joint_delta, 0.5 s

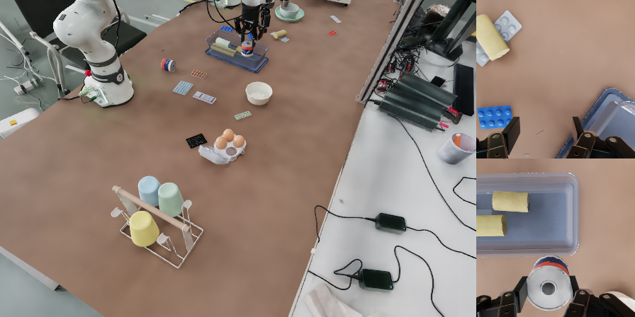R joints 11 24 39 -110 -19 127 -29, 419 -81 157, 1 0 -100, 100 -3 1, 53. L joints -26 14 -19 -126 9 137 -82, 397 152 115, -1 3 -100, 52 -85 -3, 65. Camera 884 -1138 848, -24 54 -81, 89 46 4

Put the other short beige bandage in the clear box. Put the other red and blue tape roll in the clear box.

R582557494541463502595460 L551426547404439543417499
